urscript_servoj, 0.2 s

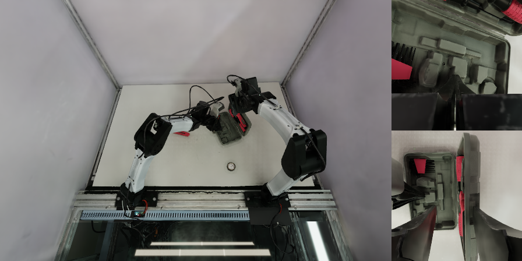R joints 16 96 79 -35 0 -4, 409 -190 159, 61 17 -78, 32 -94 5, 51. L joints -38 132 85 8 30 -7, 379 -117 29, 23 -83 -52, -79 -47 40, 0. Camera -120 2 851, 51 2 -86, 0 -100 -3
servoj([0.2789, 1.6755, 1.3818, -0.6194, -0.0027, -0.0698]) # right
rq_move(107) # right
servoj([-0.6686, 2.2980, 1.4895, 0.1424, 0.5242, -0.1295]) # left
rq_move(255) # left

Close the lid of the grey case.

servoj([0.3260, 1.6856, 1.3788, -0.6155, 0.0173, -0.0350]) # right
rq_move(109) # right
servoj([-0.6704, 2.3093, 1.4649, 0.0979, 0.5098, -0.1281]) # left
